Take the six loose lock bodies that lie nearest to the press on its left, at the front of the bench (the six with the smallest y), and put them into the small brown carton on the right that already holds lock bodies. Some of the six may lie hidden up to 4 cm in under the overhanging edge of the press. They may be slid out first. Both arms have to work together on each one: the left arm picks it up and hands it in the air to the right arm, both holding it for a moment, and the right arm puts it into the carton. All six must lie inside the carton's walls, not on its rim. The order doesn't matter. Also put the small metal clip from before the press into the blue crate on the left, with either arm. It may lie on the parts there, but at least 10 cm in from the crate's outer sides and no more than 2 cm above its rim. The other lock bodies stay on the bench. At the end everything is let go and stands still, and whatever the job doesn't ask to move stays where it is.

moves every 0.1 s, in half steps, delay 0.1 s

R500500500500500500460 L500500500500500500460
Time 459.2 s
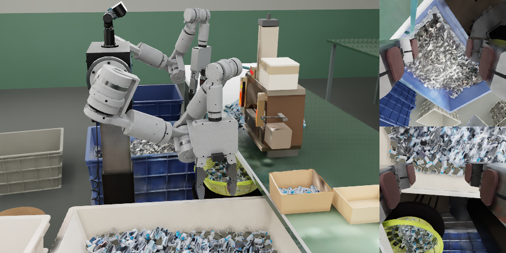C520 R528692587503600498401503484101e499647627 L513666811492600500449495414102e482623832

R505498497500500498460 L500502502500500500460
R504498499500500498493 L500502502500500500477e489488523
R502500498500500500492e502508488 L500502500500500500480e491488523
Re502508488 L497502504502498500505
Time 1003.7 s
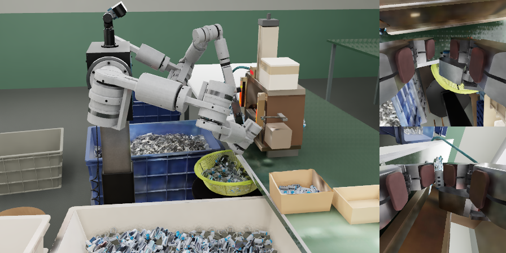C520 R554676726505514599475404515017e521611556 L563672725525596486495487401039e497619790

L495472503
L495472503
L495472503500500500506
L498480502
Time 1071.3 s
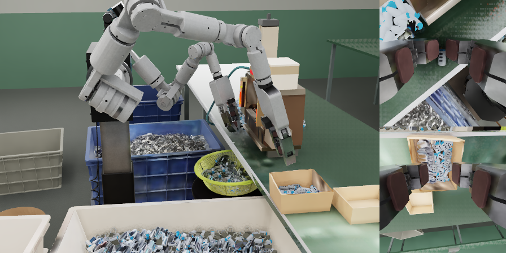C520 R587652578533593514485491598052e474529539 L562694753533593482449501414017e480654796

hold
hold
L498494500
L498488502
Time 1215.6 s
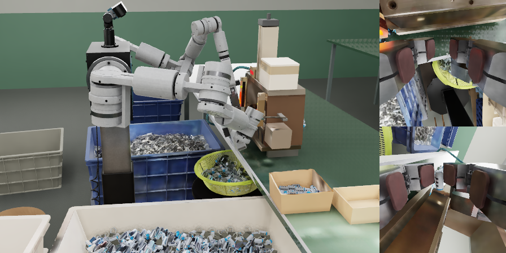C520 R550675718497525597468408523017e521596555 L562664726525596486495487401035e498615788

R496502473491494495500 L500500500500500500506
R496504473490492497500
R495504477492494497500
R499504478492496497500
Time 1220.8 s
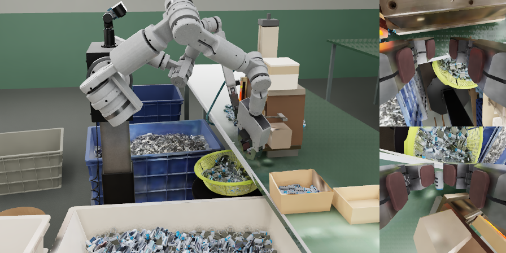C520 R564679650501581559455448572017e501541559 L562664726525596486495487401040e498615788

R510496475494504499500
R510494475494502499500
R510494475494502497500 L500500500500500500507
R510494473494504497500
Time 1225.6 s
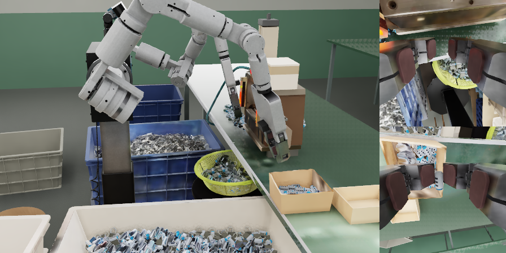C520 R584658589528594521478485596017e478520566 L562664726525596486495487401037e498615788

R505492482
R503490482498504500500
R504492486496504499500 L500500500500500500505
R504494486
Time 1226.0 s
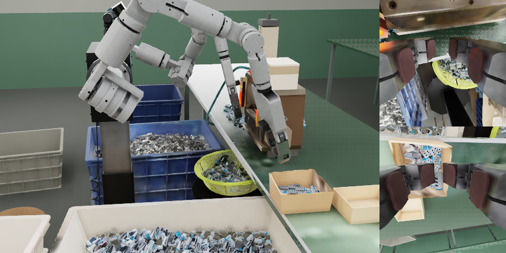C520 R585657586529594518480487597017e477519566 L562664726525596486495487401039e498615788

R502494488
R504492488498502498500
R503494490 L500500500500500500508
R501496492
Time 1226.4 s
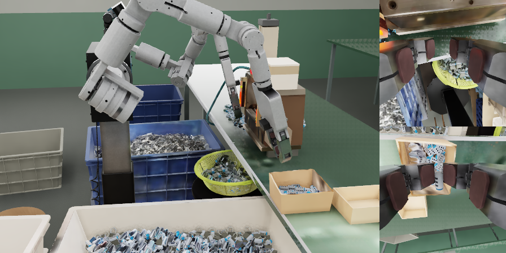C520 R586655583531594517481489598017e476519567 L562664726525596486495487401040e498615788

R501496492500502500500
R501496492
R501496494498502498500 L500500500500500500507
R501496494
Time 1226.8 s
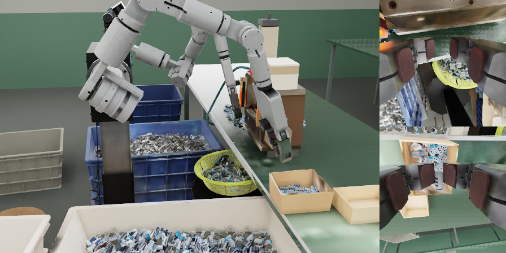C520 R586654582531594516482489598017e475518567 L562664726525596486495487401040e498615788

R501496494
R503498496
R501498496 L500500500500500500508
R501498494500502500500
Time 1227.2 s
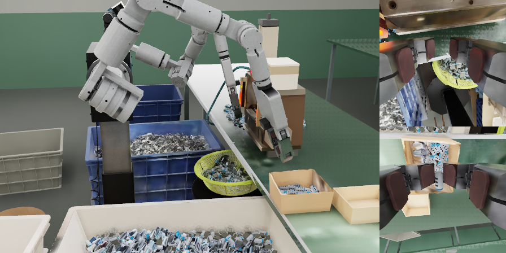C520 R586654581532594515483490598017e475518567 L562664726525596486495487401040e498615788

R501498494
R501498496
R501498496 L500500500500500500509
R501498496498502500500
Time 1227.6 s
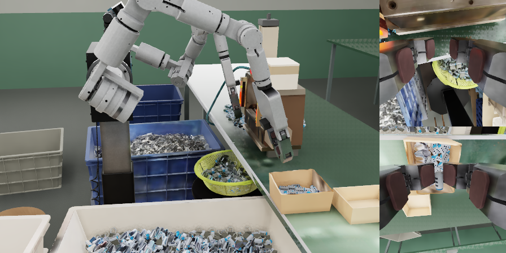C520 R586654580532594515483490598017e475518567 L562664726525596486495487401040e498615788

R501498496
R501498496 L500500500500500500505
R503496496 L500500500500500500505
R503498496
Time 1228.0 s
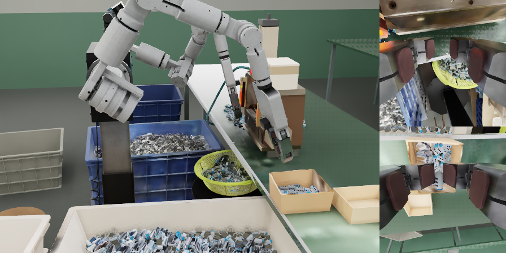C520 R586653579532594514484491598017e474518568 L562664726525596486495487401038e498615788

hold
L500500500500500500507
hold
hold
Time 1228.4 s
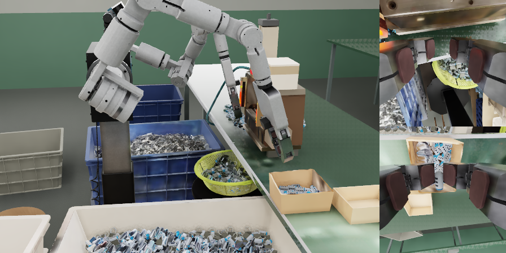C520 R586653579532594514484491598017e474518568 L562664726525596486495487401039e498615788

hold
L500500498500500500506
L500500500500500500505
hold
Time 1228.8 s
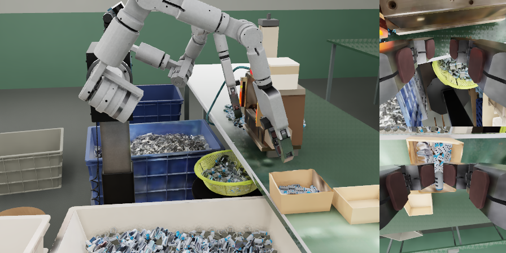C520 R586653579532594514484491598017e474518568 L562664726525596486495487401039e498615788

hold
L500500500500500500506
hold
hold
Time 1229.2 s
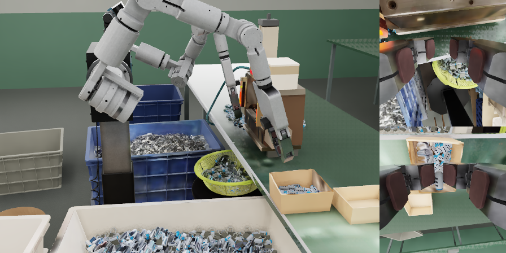C520 R586653579532594514484491598017e474518568 L562664726525596486495487401038e498615788

hold
L500500500500500500509
hold
hold
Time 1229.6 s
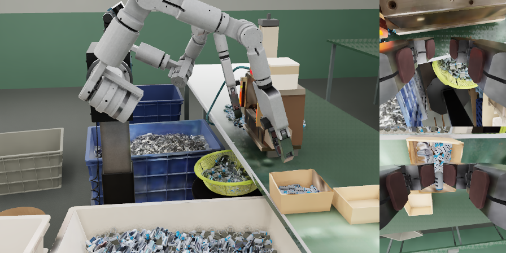C520 R586653579532594514484491598017e474518568 L562664726525596486495487401038e498615788

hold
L500500498500500500508
hold
hold
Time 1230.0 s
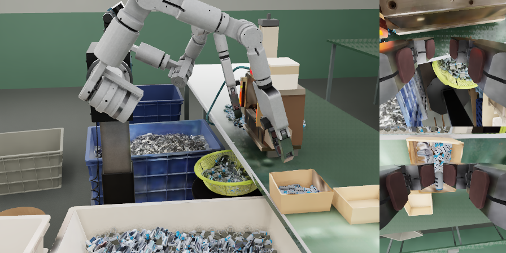C520 R586653579532594514484491598017e474518567 L562664726525596486495487401037e498615788

hold
L500500500500500500506
hold
hold
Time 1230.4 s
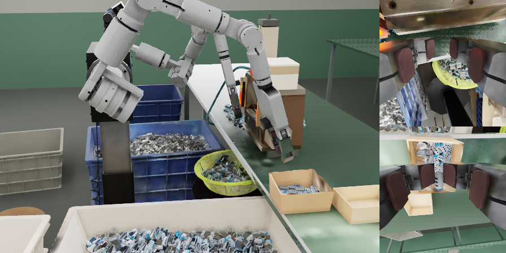C520 R586653579532594514484491598017e474518567 L562664726525596486495487401036e498615788

hold
L500500500500500500505
hold
R508532499e516508502
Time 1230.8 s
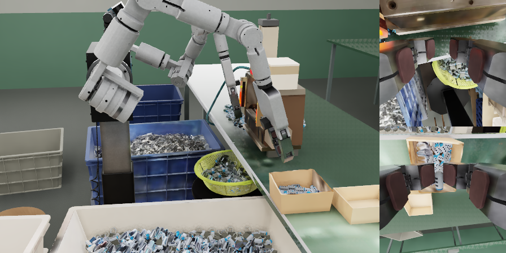C520 R586653579532594514484491598017e476519567 L562664726525596486495487401036e498615788

R525606494e559530500 L500500500500500500505
R528658490e585552498
R508640489e571546496
R497566493e531522498
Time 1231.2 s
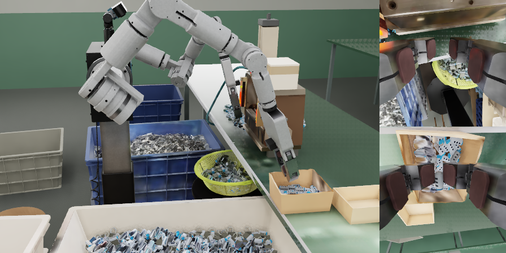C520 R592674577533593514484491598017e486524567 L562664726525596486495487401034e498615788

R494516497 L500500500500500500507
hold
hold
hold
